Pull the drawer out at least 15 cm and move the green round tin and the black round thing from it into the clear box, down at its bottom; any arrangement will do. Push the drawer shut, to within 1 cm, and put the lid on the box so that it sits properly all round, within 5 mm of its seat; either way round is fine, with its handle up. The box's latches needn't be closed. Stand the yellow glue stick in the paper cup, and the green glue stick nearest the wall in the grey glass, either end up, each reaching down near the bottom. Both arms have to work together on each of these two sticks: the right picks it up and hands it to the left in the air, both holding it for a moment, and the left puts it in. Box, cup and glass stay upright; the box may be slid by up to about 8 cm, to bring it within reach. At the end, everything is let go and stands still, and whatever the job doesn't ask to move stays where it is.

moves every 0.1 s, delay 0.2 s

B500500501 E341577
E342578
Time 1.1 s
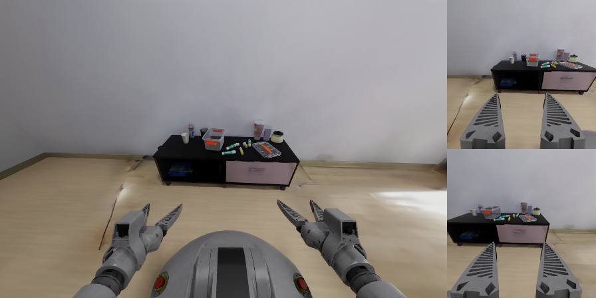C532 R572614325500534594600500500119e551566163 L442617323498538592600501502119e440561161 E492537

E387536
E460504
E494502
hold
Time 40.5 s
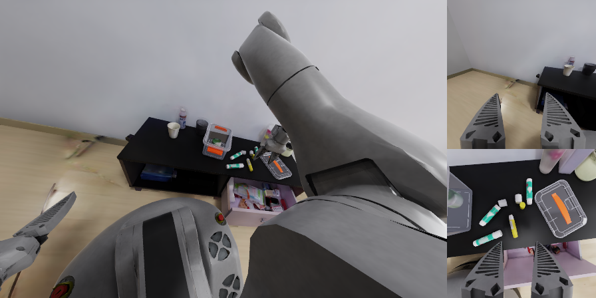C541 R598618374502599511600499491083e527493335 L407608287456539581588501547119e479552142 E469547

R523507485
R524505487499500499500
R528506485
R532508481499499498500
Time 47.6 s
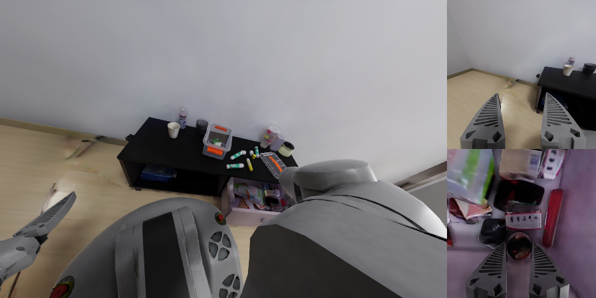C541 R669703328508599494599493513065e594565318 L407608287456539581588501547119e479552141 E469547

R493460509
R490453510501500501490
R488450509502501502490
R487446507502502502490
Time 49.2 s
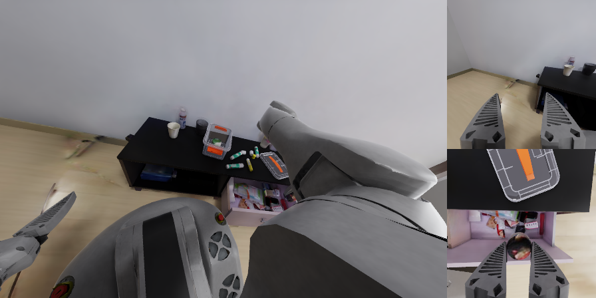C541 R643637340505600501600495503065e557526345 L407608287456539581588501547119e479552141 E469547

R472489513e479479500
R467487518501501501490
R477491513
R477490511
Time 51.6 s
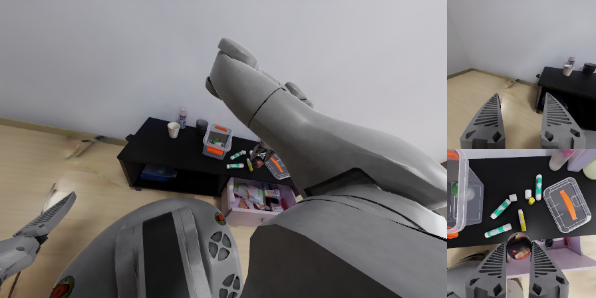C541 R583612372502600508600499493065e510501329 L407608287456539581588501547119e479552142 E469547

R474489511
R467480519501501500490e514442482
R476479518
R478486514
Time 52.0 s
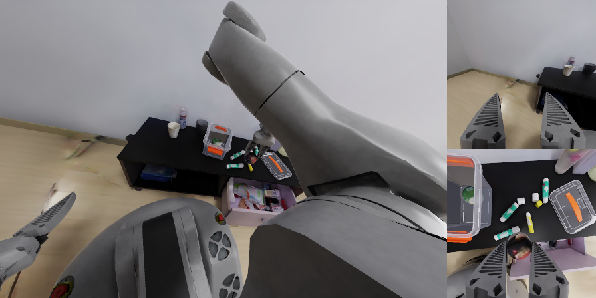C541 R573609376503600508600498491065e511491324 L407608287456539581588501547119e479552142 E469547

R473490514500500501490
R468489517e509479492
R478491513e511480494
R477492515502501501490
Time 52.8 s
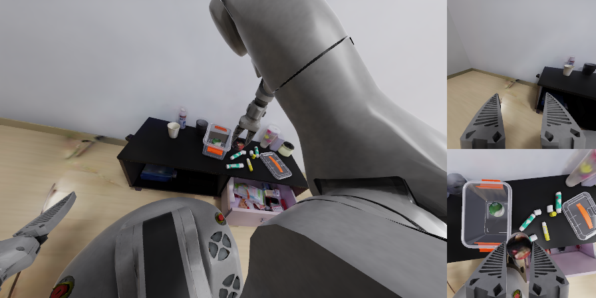C541 R553604387502600509599499490065e514480320 L407608287456539581588501547119e479552142 E469547

R471499516
R468501515
R479502510501500499490e506496501
R484502508e510492501
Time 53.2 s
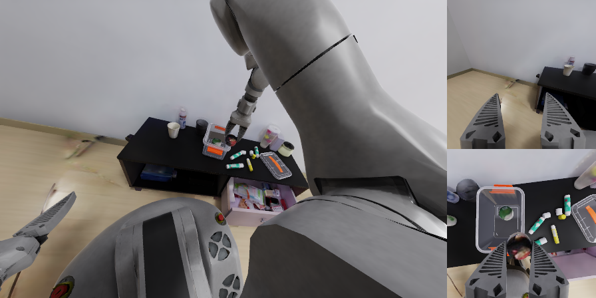C541 R542604393501600510599501489065e515480321 L407608287456539581588501547119e479552142 E469547

R483496512
R483498510
R486501506
R491501505e512494504
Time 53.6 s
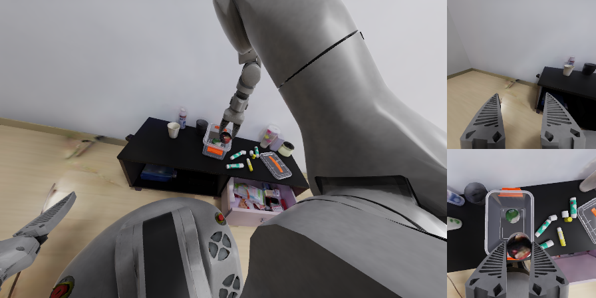C541 R535604396501599511599500488065e516479322 L407608287456539581588501547119e479552142 E469547

R492500504e516491504
R493495509
R493496508
R493498505
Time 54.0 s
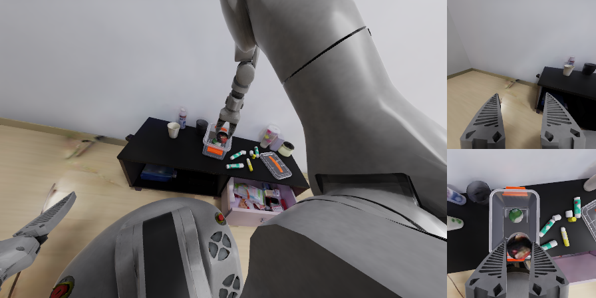C541 R532605398502599510599499488065e519479323 L407608287456539581588501547119e479552142 E469547

R494500502e514492503
R496501502e518490503
R496495508
R497495506
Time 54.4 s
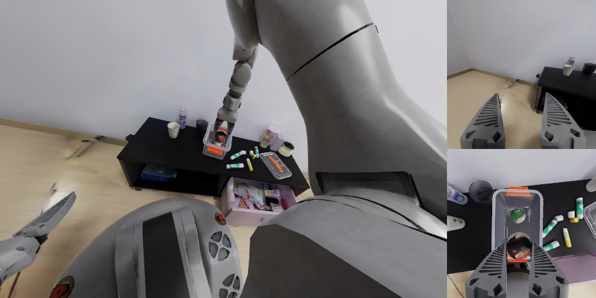C541 R530606398502600509599499488065e521478324 L407608287456539581588501547119e479552142 E469547

R497497503
R498498502
R498498502
R498498501
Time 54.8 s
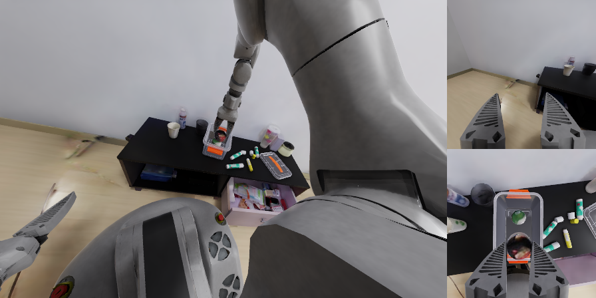C541 R530605399502599510599499488065e523477324 L407608287456539581588501547119e479552142 E469547

R498498501
R499498502
hold
hold
hold
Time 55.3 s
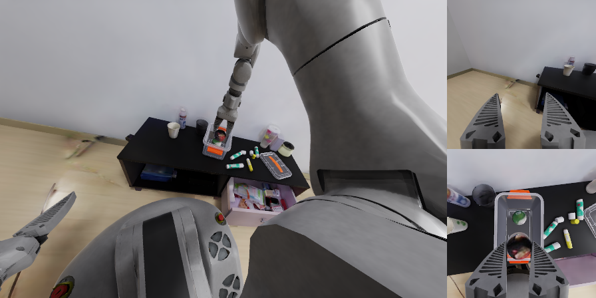C541 R529605400502599511599500488065e523477324 L407608287456539581588501547119e479552142 E469547

hold
R500508500
R500516501
R501529500
R500537499500501501490e509511512
R501539498e511512513
R504535502
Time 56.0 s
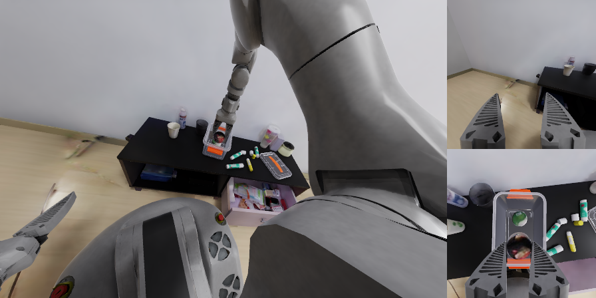C541 R528615400501599511599500489065e524481327 L407608287456539581588501547119e479552142 E469547

R503537501
R502540498
R501537498
R500535498e508519513
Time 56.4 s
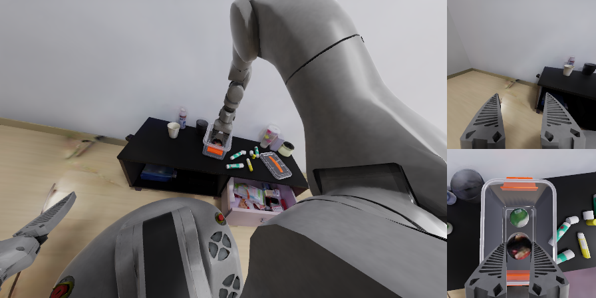C541 R529628401501599512599500488065e526486331 L407608287456539581588501547119e479552142 E469547

R500523498e511512510
R505511500
R504505500499500499520
R503504498499500499520
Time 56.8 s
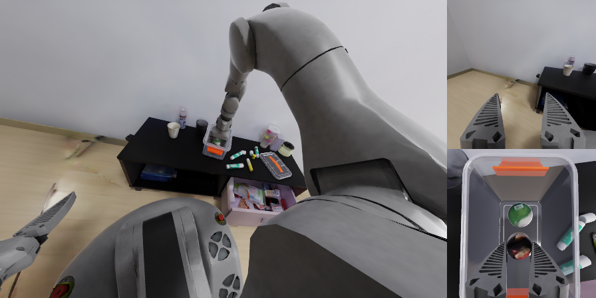C541 R528637401500599512599501487065e528492334 L407608287456539581588501547119e479552142 E469547

R502503496499500500519
R501503496e505500502
R501495497e506494500
R503485500
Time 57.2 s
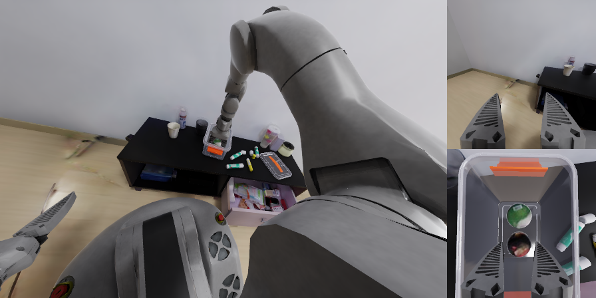C541 R528638401500599511599501488083e528491335 L407608287456539581588501547119e479552142 E469547

R501467499
R501453497
R503446497
R504445496
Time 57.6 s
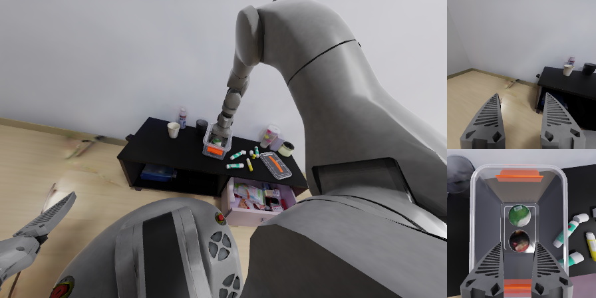C541 R529627401500599511599501487083e530485332 L407608287456539581588501547119e479552142 E469547

R513458487501501499460
R521470480501501499460
R525486476501501499460e510472480
R526495477502502499461e513476483
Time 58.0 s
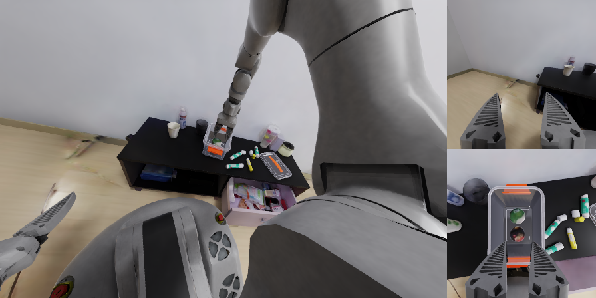C541 R533610395501599511599500487039e532473325 L407608287456539581588501547119e479552142 E469547

R526500475502502499470
R516500484
R515501484501501500500
R522502479e513487490
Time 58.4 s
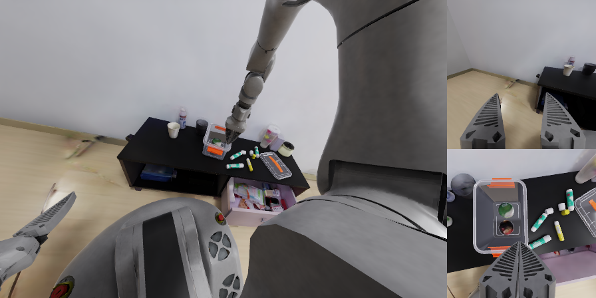C541 R543610387503599513599499484000e535465318 L407608287456539581588501547119e479552142 E469547

R528503474501502499500e516485489
R515501483
R515502482
R521504478501501499500
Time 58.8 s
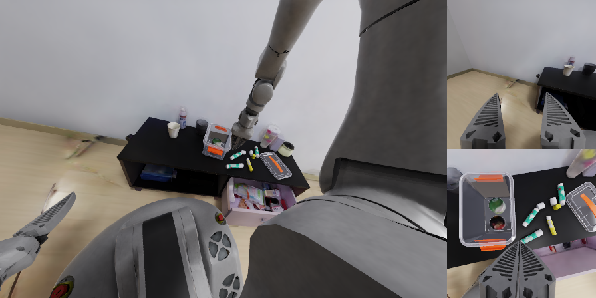C541 R551610379504599514598499481000e538461315 L407608287456539581588501547119e479552142 E469547

R526505474
R517503483e511493494
R516504483501501499500e511494495
R520506478
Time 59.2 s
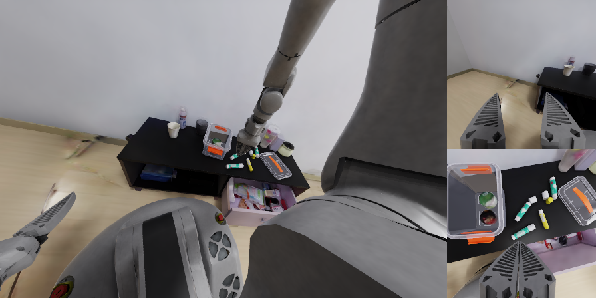C541 R559612370505599515598498480000e540458312 L407608287456539581588501547119e479552142 E469547

R524507473500501499500
R516504483
R515506483501501500500
R521508478
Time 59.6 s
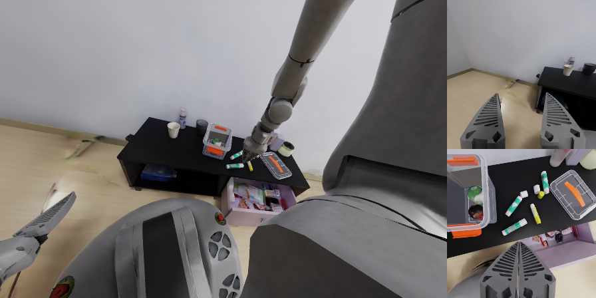C541 R567614362507599516598497478000e543456310 L407608287456539581588501547119e479552142 E469547

R524510472500501499500
R514507482e495502502
R514508482500501500500e492505505
R521512476501501499500
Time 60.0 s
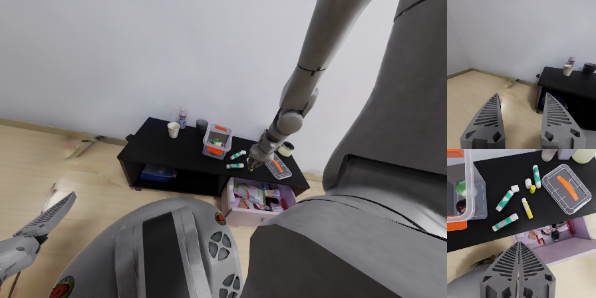C541 R574617354507598517597497476000e544456310 L407608287456539581588501547119e479552142 E469547

R524514470
R515510479
R514511480499501499500e488513514
R519513475e484520520
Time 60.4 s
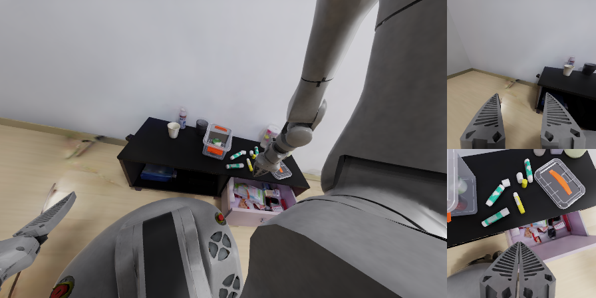C541 R582621347508598518597496475000e543459314 L407608287456539581588501547119e479552142 E469547

R525515470500501499500
R517511479
R514512477499501499500e490524521
R519513474e487533527
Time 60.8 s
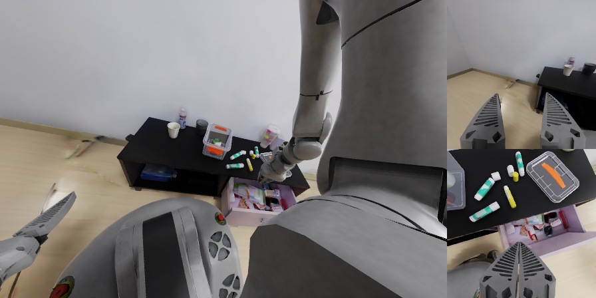C541 R590625339509598520596496473000e541465321 L407608287456539581588501547119e479552142 E469547

R526515468499501498500
R517511477
R516511478499502500500e498535523
R521512476500502499500e501546528
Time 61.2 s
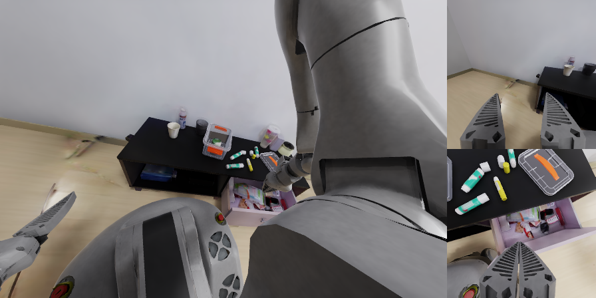C541 R596629330511597520596495473000e542476330 L407608287456538581588501547119e479552141 E469547

R526516466499502498500
R518511475
R518510477e516534516
R521512475500502499500e523541516
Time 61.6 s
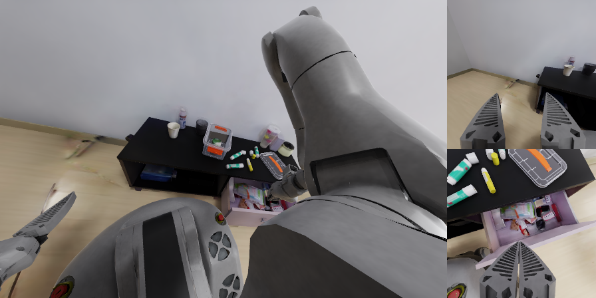C541 R603634322511597521595495470000e547490338 L407608287456538581588501547119e479552141 E469547

R526515468
R516511477
R516513480500502499500
R520518480
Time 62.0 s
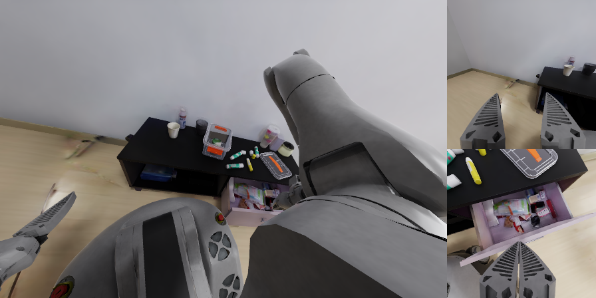C541 R611638314513597521595494469000e558502342 L407608287456538581588501547119e479552141 E469547

R521520476
R518525483
R515532491e531525494
R514532494e526523493
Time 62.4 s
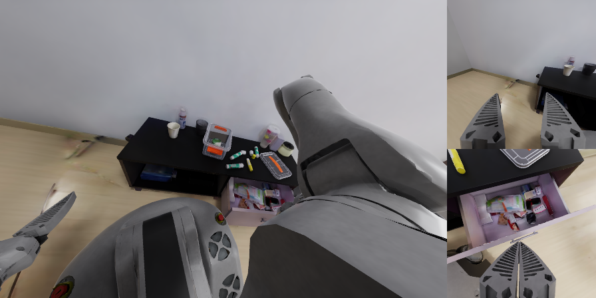C541 R618646308513597522595494468000e570512342 L407608287456538581588501547119e479552141 E469547

R509532500
R508532504500500500500
R504521508501499501500
R502509510501498501500
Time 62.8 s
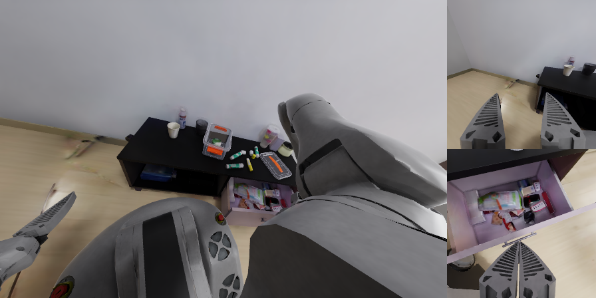C541 R623658309514596522594494468000e577520340 L407608287456538581588501547119e479552141 E469547

R498503516501496501500e491503503
R497502523502495501500e488502504
R497501531503493501500
R498500536504493501500
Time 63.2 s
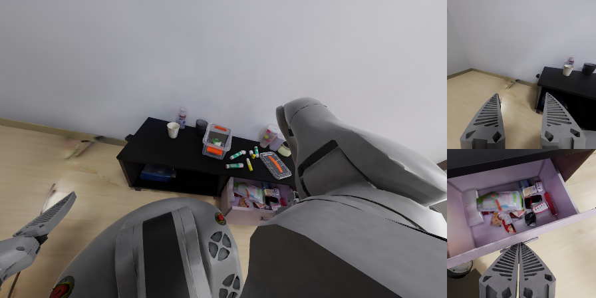C541 R623660315512596525596495472000e576522341 L407608287456538581588501547119e479552141 E469547

R498500527503495501500
R498500528503495501500
R497500533503493501500
R496500534503493501500e488500503
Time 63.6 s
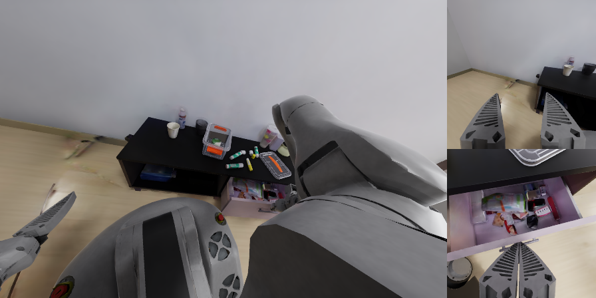C541 R623660326510595529598497478000e573521342 L407608287456538581588501547119e479552141 E469547

R496499535503493501500e488501503
R498500535503493501500
R498500531503494500500
R498500528503494500500
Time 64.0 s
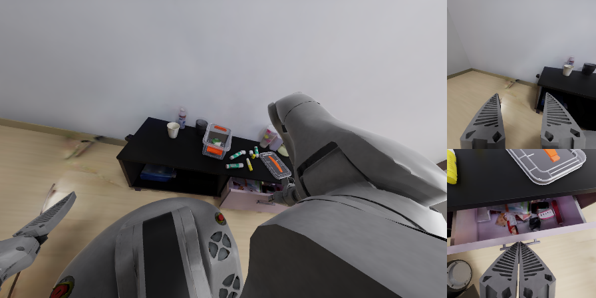C541 R622660341505594534599499488000e570521343 L407608287456538581588501547119e479552141 E469547

R499500525503495501500
R499500523502495501500
R499500517501496500500
R499501509
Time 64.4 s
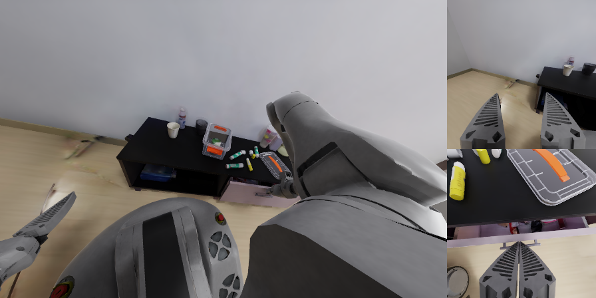C541 R622660352502592539600499495000e568521343 L407608287456538581588501547119e479552141 E469547

R499501508501497501500
R499501508501497501500
R499501507501497500500
R499501506
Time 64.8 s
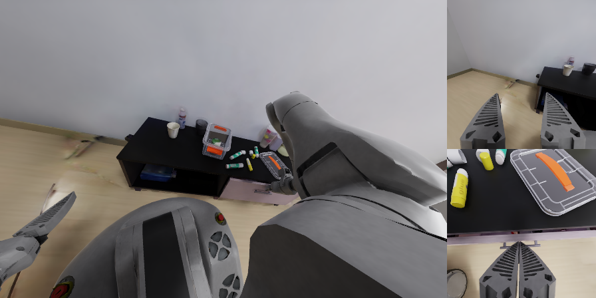C541 R622660356501592540600500498000e568521343 L407608287456538581588501547119e479552141 E469547

R499501505501497500500
R499501505
R499501505501498501500
R499501505
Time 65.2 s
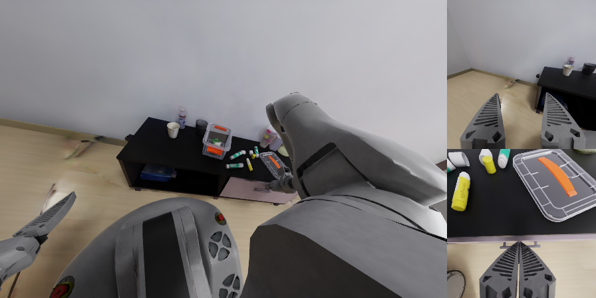C541 R622660359500591541600500501000e569521343 L407608287456538581588501547119e479552141 E469547

R499501502
hold
R499501498
R499501498
